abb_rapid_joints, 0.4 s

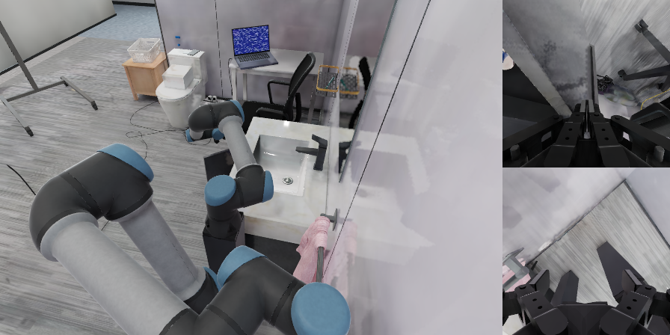R joints -203 -117 116 -89 -91 17, 324 -245 878, -1 0 -100, -64 -77 1, 85. L joints -238 -169 -58 -47 55 -83, -173 1053 335, 51 25 -82, -44 90 0, 1. Camera 269 -397 1557, -16 70 -69, 97 23 0
T_ROB_R: MoveAbsJ [-202.9,-117.3,116.4,-88.7,-90.5,16.7], vmax, fine, tool0;
T_ROB_R: g_MoveTo 85.0;
T_ROB_L: MoveAbsJ [-238.3,-168.7,-57.7,-47.5,55.3,-83.4], vmax, fine, tool0;
T_ROB_L: g_MoveTo 1.2;

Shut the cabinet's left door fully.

T_ROB_L: MoveAbsJ [-238.0,-167.2,-59.3,-56.6,53.9,-68.6], vmax, fine, tool0;
T_ROB_L: g_MoveTo 0.3;
